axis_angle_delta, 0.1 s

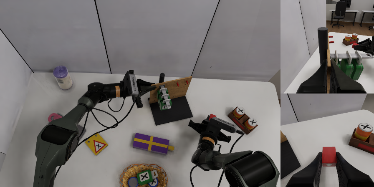R 423 -266 64, 82 -33 -46, -37 -93 1, 24. L 518 -14 161, 27 -94 -20, -96 -28 0, 5. Camera 76 8 942, 46 3 -89, 5 -100 -1

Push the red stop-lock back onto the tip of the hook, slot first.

right position: -2.1 5.1 3.3; rotation: 0.03 0.08 1.00 12.1; gripper: 0.0
left gripper: 0.0
